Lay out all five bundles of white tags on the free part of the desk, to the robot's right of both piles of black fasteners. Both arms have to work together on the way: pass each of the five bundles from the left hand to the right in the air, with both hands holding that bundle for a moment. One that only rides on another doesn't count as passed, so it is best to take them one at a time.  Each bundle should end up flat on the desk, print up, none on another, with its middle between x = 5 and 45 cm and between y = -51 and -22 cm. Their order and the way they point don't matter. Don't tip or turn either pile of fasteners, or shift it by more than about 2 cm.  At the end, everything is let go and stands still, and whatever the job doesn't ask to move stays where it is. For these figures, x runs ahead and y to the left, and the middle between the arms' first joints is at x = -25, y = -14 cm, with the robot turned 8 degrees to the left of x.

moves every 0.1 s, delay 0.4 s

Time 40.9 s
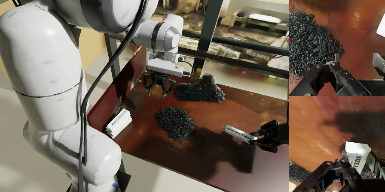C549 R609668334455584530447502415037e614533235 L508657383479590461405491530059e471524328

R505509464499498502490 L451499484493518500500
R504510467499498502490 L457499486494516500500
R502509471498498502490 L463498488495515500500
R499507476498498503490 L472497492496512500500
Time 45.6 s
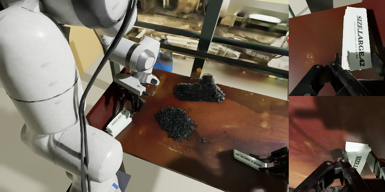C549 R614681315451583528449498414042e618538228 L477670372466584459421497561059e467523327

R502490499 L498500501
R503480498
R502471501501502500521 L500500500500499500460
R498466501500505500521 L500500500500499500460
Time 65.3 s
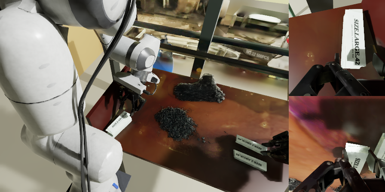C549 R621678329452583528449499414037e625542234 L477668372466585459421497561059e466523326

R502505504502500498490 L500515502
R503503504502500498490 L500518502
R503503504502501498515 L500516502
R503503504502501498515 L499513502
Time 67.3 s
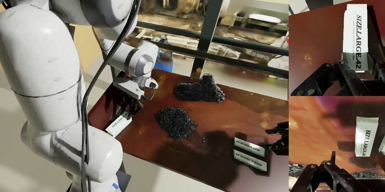C549 R619667337454582535443503418072e621540229 L476674371467585459421499561036e468524330

R478492511496510500500
R475493515496510501500 L500492499
R473493520496511501500 L500486499
R476496516496509501500 L500485499
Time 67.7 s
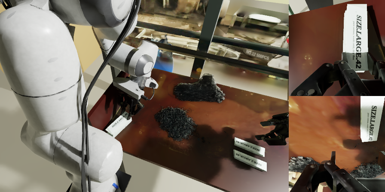C549 R613661345457582538436503423072e619537231 L476674371467585459421499561036e468524330

R474497518495509500500 L513479504499495500490
R474499519495510499500 L525475509499490500490
R477500516495509499500 L528476510499488500490
R477502516495509499500 L535480512499486501490
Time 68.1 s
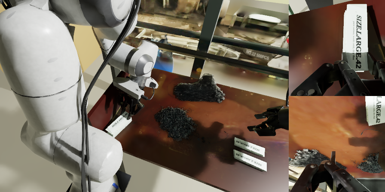C549 R607657352460581543430503429072e618536234 L476674372467585459421499562036e468524330

R478503516494509499500 L541484513499483502490
R478502517495510499500 L546487514499482502490
R484503511495508499500 L536492510498486503490
R485504512495508499500 L537495511497485503490
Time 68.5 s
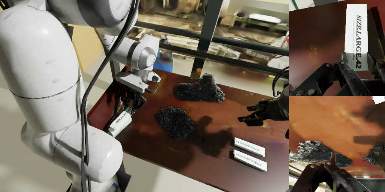C549 R600654360463581545425502434072e618534240 L482669375472586457417500555036e468524329

R485504514495508499500 L540497512497484503490
R483503519496509499500 L546496515497482502490
R488504515496507498500 L537497511497486502490
R489506516496508498500 L539497512497485502490
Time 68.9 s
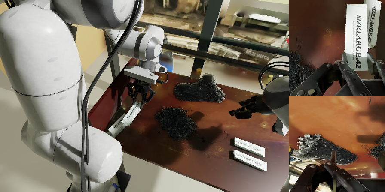C549 R594654366465581547421501439072e617533248 L493665380478586454410500544036e470525332

R490507518495509498500 L541496513497484503490
R487508522496510499500 L547495516497481503490
R491507517496508498500 L537496512497486503490
R496506509496505498500 L539497512497485502490
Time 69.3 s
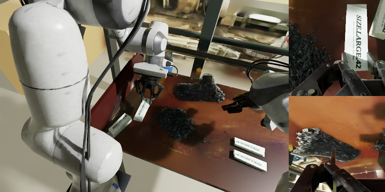C549 R589653372468581549417501444072e615531255 L503664384485586451405501531036e473528336

R502504502496504498500 L542497512497484502490
R506504499497503498500 L547496515497482502490
R506504497497503499500 L537497511497486502490
R504504497497503499500 L539497511497485502490
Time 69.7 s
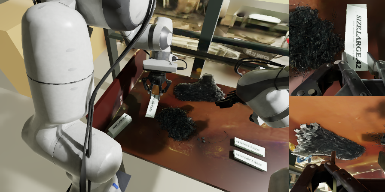C549 R584654378470581550414500448072e613531262 L514663389491586450402501518036e475531340

R502503497497502499500 L542497512497484502490
R500502498 L548496515497482502490
L538497511497486502490
L540498511497486502490
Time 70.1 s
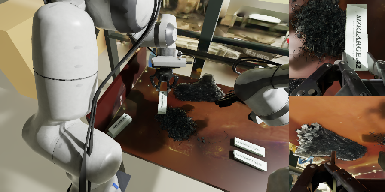C549 R585654378471582550413500450072e611530264 L524662394499586449400501505036e478534343

L543498512496484502490
L549497514496482502490
L539498511497486502490
L540499511497485502490
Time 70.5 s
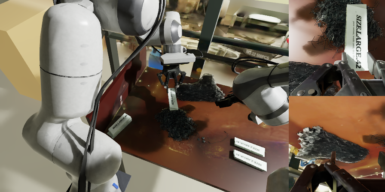C549 R586655378474583549413501451072e609529265 L535662398506586449400502492036e481537346

L543499511497484502490
L550498514497482502490
L540499511497486502490
L543501509498485501490
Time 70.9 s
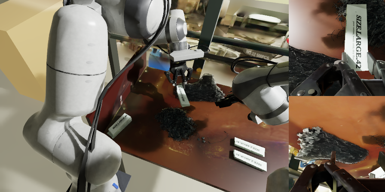C549 R585655378473584548413500451072e609529265 L546661402513586450402502478036e484540349

L544502507498484501490
L545502506498483501490
L542502505499485501490
L531502504499489501490
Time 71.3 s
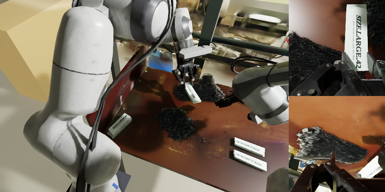C549 R585655378473584548413500451072e608529265 L556660405519585451406501466036e486543351

L524502498499492501490
L519502494499494501490
L517502491499495501490
L515502489499495501490
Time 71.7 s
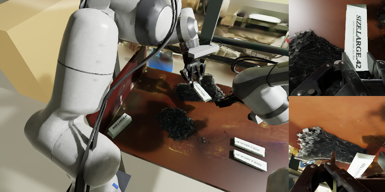C549 R586655378473584548413500451072e609529265 L566660406524585453410501456036e489545351

L514502489500495501490
L512503488500496501490
L511502488500496501490
L510501487499496501490
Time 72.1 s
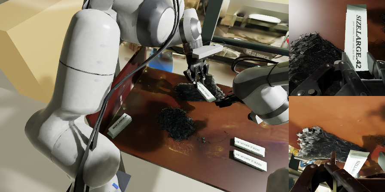C549 R585655378473583548413500451072e609529265 L569659405525584452411501454036e490546351

L508500489499495501490
L506500491500495501490
L505500493500495501490
L504499494500496501490
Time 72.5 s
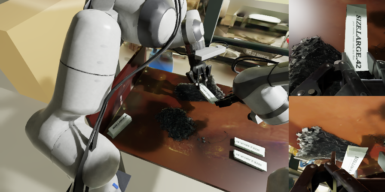C549 R585655378472583548413499451072e609529265 L572660402525584453411501454036e491546351

L504498494500496501490
L504498494500496501490
L503498494500496501490
L502497495
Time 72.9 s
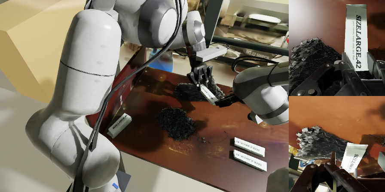C549 R585655378472583548413499451072e609529265 L572661402525584453411501454036e491546350

L500497497
L499498499
hold
hold
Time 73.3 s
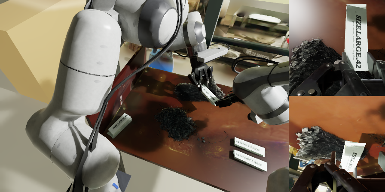C549 R585655378472583548413499451072e609529265 L573661400526584453413500451036e491545350

hold
hold
hold
hold
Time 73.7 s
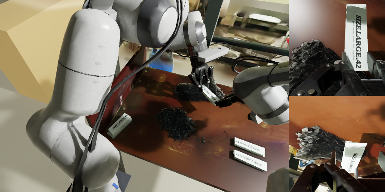C549 R585655378472583548413499451072e609529265 L573660400526585454413500450036e491544349

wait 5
R497507505501502499500
R493514510501503499500
R491515511501504500500
R489513512500504500500
R491509513500504501500
R495506514500505501500
R497502514501505502500
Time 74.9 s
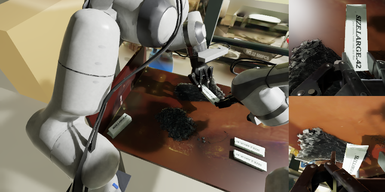C549 R585658378474584549412501452072e609530268 L573660400526585454413500450036e491544349

R498500513501504502500
R499498511501504502500
R500498511501504502500
R500497510501504501460
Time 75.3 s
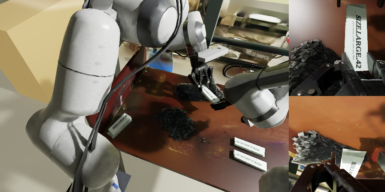C549 R583661379475584548412501453072e610531272 L573660400526585454413500450036e491544349

R499497510501503501460
R498498509501502501460
R499498506500502501460
R500499503500501501460
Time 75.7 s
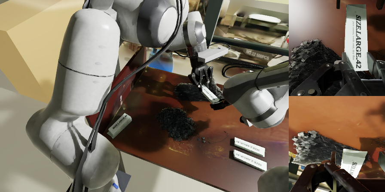C549 R583661380475584549411501454070e610531273 L573660400526585454413500450036e491544349

R501500501500501500460
R499500499500500500464
R499500499500500500464
R499500499500500500464
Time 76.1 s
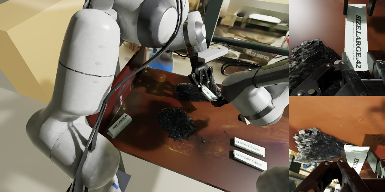C549 R583660382476583550410501456037e610532275 L573660400526585454413500450036e491544349

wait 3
L500499499499500500523
L500499499499500500523
L500499499499500500523
L500499499499501501517
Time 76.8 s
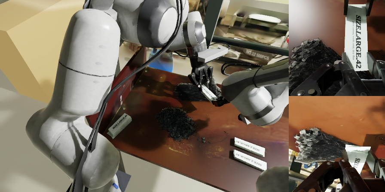C549 R583660382476583550410501456037e610532275 L573660400526585454413500450036e491545349

R504501492 L497492502499501501509
R509502485 L495484505
R516502479500494500490 L480484503500506501500
R522502475500487500490 L464486500501511501500
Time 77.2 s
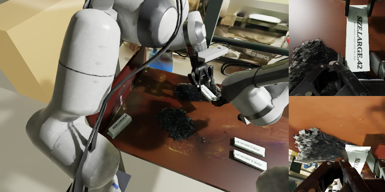C549 R582660382475583550410500456037e610532274 L573660400527584454413500450058e491545349

R520502479500486500490 L462490498501511502500
R520502480501483500490 L455493492502513502500
R518502480501481500490 L450496486502515502500
R517502480501479501490 L445498481502517502500
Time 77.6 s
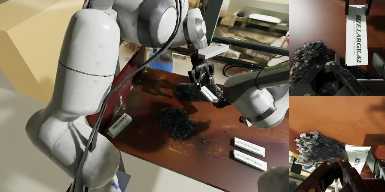C549 R585661378475584549411500454037e612532271 L572657401526583451411500454059e490544350

R520502479501478501490 L442499478502518502500
R522501480501477501490 L440499476502519502500
R523501481501477501490 L441499476502519502500
R524502481501477501490 L441499475502519501500
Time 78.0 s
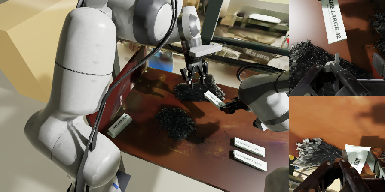C549 R591662372468584545419500442037e616533264 L561656400519583448406500466059e487542349

R525503480501477500490 L441499475502519501500
R525504480500478500490 L441499475502518501500
R526505479500482500490 L441499475502518501500
R527505478500487500490 L441499475502519501500
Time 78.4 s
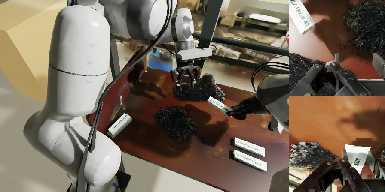C549 R596663367460583538431500427037e621535257 L547658396509583446401500484059e484539347

R527506477500490500490 L442498475502519501500
R527506476500493500490 L442499475502519501500
R528507476500494501490 L442499475503519501500
R527507476499495501490 L443500475503519501500
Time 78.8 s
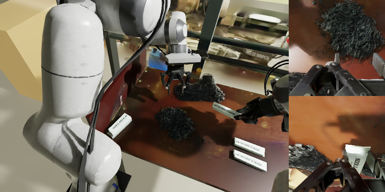C549 R603664363455583532444501417037e623538253 L533660391500583445400500501059e481536344

R528507476499496500490 L443501476503519500500
R528507476499496500490 L444503477504519500500
R527507475499496500490e508509479 L445504479504518499500
R527508475499496500490e508510480 L445505479504518499500
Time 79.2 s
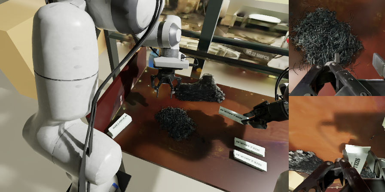C549 R610666358453583531446501416037e625539249 L519661386489583445402500519059e478532341

R527509475500496501490 L445505479504519499500
R527509476500496501490 L446505479504519499500
R526511477500496501490 L448505479504519499500
R524511478499496500490 L451505480504518499500
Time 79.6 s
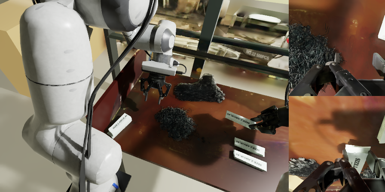C549 R616668353454583531446501416037e626540245 L505663381480582447407500536059e474529337

R521511480499496500490 L456504482504516498500
R518510482499496500490 L462503485504514498500
R514508484499495500490 L471501488504511498500
R511508487499495500490 L478503491504508498500
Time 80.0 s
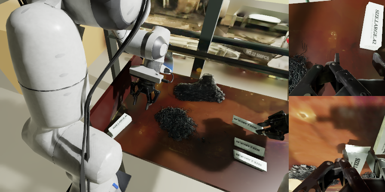C549 R623671349454583531446501416037e627542242 L491665376471582451414499551059e471526333

R508509489499496500490 L483506493504505498500
R507509490499496500490 L485508494504504498500
R506510491499496500490 L486508494503503499500
R506510492499496499490 L487508495503503499500
